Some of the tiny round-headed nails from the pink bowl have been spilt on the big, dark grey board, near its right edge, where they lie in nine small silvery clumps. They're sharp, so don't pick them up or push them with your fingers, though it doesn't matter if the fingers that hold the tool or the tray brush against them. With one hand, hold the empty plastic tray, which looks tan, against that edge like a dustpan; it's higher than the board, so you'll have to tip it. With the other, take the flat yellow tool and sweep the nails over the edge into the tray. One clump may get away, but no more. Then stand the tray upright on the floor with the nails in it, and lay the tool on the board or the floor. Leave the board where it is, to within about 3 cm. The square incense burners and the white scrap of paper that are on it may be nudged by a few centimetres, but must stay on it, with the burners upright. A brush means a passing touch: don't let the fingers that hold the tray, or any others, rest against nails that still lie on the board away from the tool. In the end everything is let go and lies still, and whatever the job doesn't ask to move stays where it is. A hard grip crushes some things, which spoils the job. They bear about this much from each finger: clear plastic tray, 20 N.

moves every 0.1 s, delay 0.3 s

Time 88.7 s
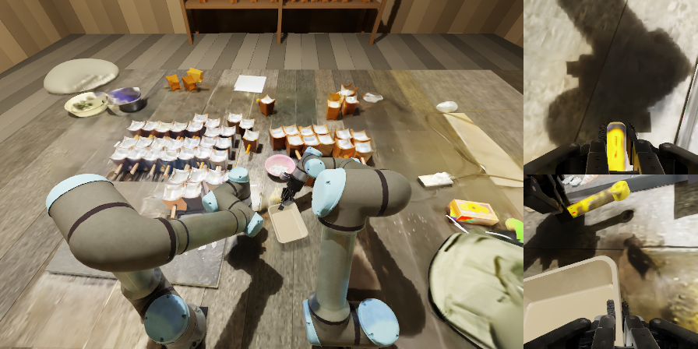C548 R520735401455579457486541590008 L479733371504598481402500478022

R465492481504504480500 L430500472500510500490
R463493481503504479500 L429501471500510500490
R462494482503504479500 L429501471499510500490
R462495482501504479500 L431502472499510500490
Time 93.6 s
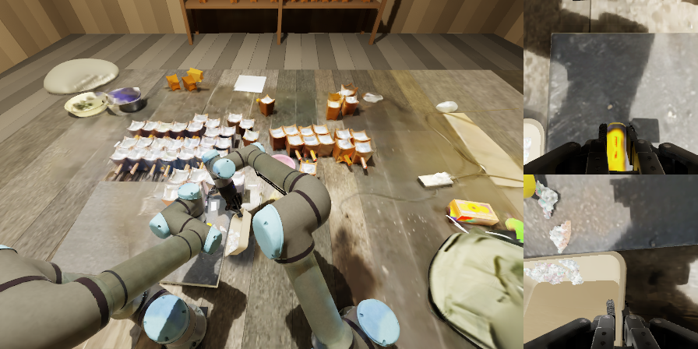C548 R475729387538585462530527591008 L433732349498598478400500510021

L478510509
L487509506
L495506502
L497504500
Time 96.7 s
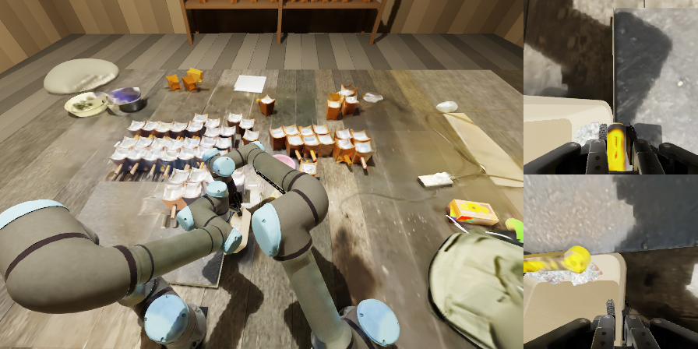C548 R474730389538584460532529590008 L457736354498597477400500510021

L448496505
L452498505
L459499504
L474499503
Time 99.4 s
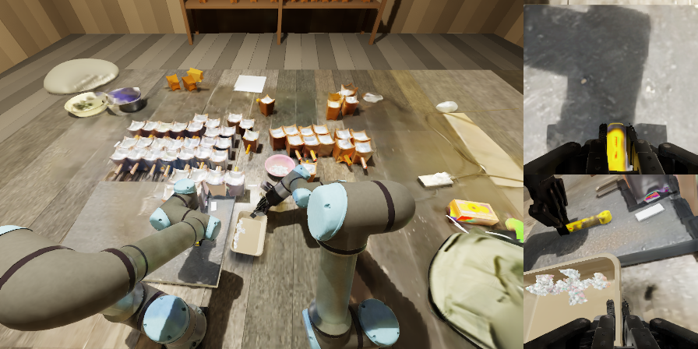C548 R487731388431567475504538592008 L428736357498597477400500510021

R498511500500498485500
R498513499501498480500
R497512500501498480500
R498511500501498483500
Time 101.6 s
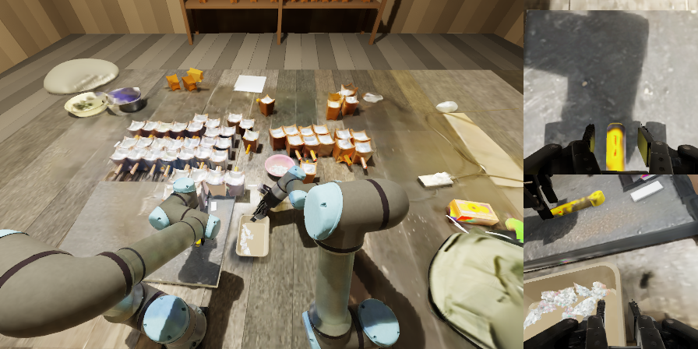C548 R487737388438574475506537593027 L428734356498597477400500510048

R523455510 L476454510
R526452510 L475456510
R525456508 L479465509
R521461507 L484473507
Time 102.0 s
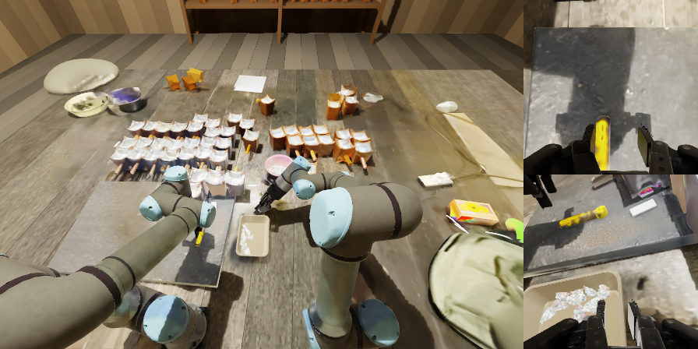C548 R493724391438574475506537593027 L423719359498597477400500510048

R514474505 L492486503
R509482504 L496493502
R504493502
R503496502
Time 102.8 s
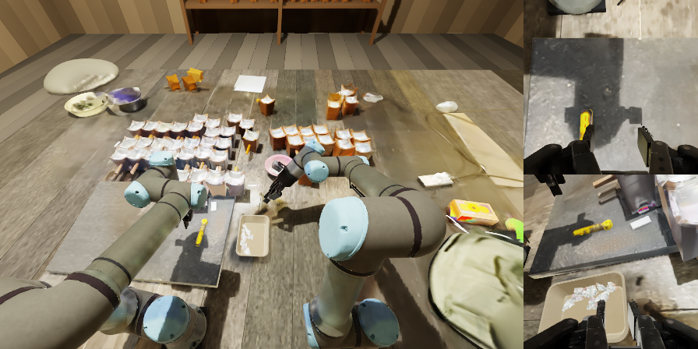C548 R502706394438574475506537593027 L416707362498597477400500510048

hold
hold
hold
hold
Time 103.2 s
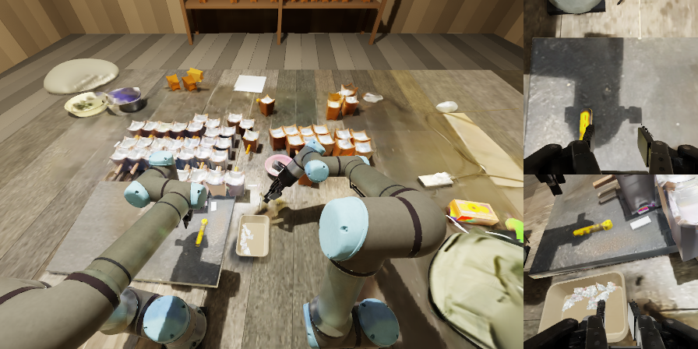C548 R502706394438574475506536593027 L416706362498597477400500510048

hold
hold
hold
hold
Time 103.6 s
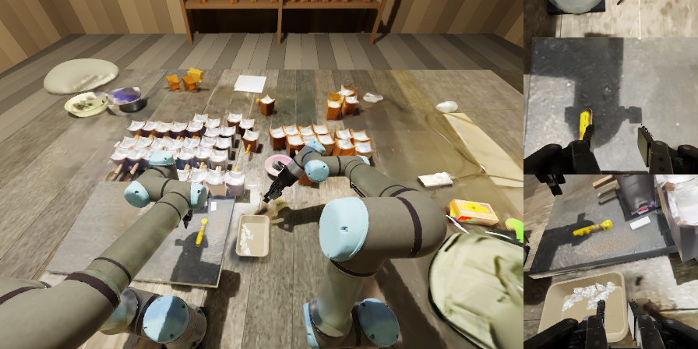C548 R502706394438574475506536593027 L416706362498597477400500510048

hold
hold
hold
hold
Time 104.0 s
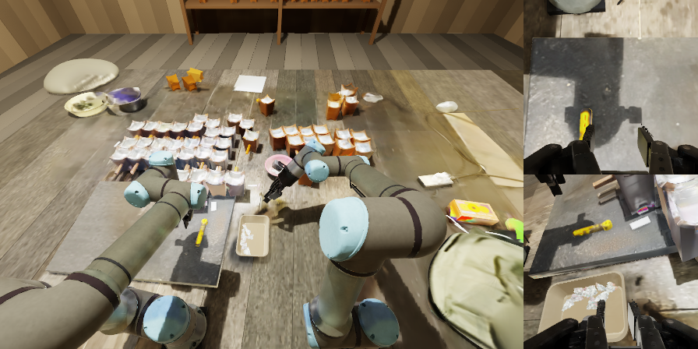C548 R502706394438574475506536593027 L416706362498597477400500510048

done
